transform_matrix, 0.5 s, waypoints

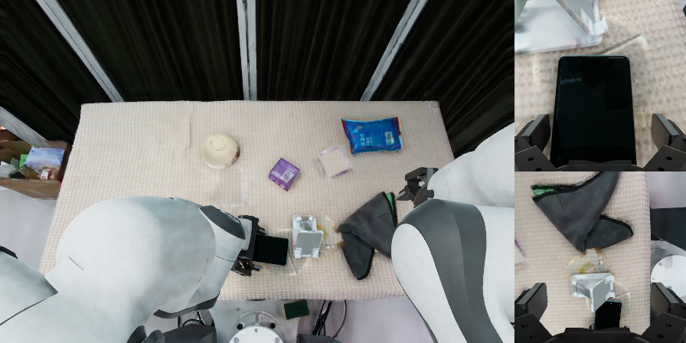R 340 -238 328, 3 1 -100, -100 -2 -3, 85. L 320 16 21, -4 -57 -82, -100 6 1, 85. Camera 196 6 860, 39 4 -92, 8 -100 -1
right matrix: 0.018 -0.999 0.032 0.340 -1.000 -0.018 0.013 -0.238 -0.012 -0.032 -0.999 0.328; gripper: 0.085
left matrix: -0.045 -0.998 -0.038 0.320 -0.821 0.059 -0.568 0.016 0.569 0.005 -0.822 0.021; gripper: 0.085

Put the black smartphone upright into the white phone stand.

left matrix: -0.048 -0.998 -0.035 0.326 -0.819 0.060 -0.570 0.009 0.571 0.001 -0.821 0.014
